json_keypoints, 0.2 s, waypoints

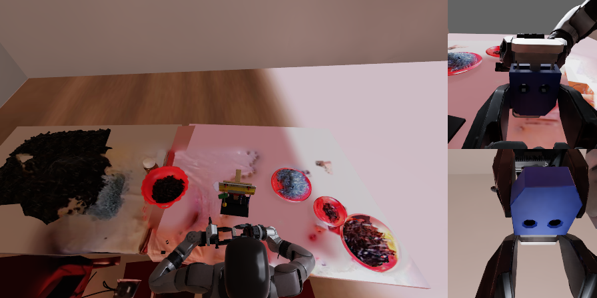R 185 17 193, -15 88 44, -99 -16 -1, 33. L 184 30 161, 14 -99 -1, -99 -14 1, 37. Camera -116 58 1077, 65 3 -76, 6 -100 1
{"right": {"points": [202.9, -88.6, 139.3, 211.5, 21.8, 192.7, 158.8, 13.1, 192.4]}, "left": {"points": [166.7, 149.1, 161.5, 155.2, 26.3, 160.9, 211.9, 34.3, 160.5]}}

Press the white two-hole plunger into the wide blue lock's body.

{"right": {"points": [203.0, -88.6, 138.1, 231.5, 25.0, 191.7, 139.1, 9.8, 191.2]}, "left": {"points": [167.5, 149.1, 162.1, 161.6, 27.1, 161.5, 206.5, 33.4, 161.3]}}
